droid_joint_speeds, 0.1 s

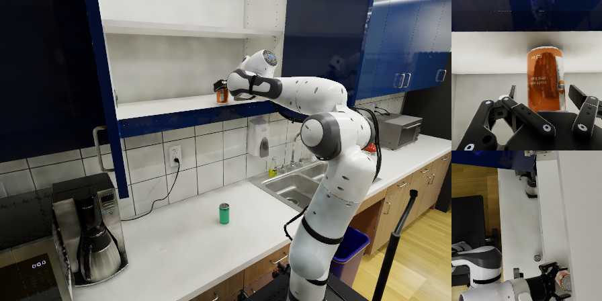R joints 26 -15 -34 -103 5 155 -17, 665 -142 708, 90 -2 -43, 2 100 1, 88. Camera -335 572 866, 75 -55 -36, -59 -81 0

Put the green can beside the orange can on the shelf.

[0.00, 0.01, 0.00, 0.01, 0.00, 0.00, 0.00, 0.00]
